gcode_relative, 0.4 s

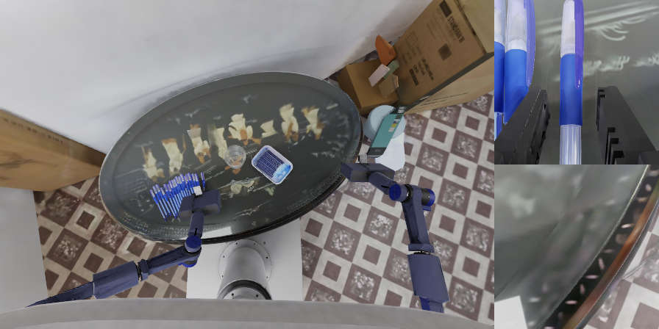R 427 -436 74, 50 -2 -86, 0 -100 2, 81. L 322 183 24, 70 7 -71, 24 -96 14, 19. Base. Head 0 76. Camera 217 0 932, 22 0 -97, 2 -100 0

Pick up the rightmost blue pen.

T1 G91 G1 X0.0 Y0.0 Z0.0 A0.0 B0.0 C0.0 S81.5
T2 G91 G1 X-0.3 Y0.8 Z-3.2
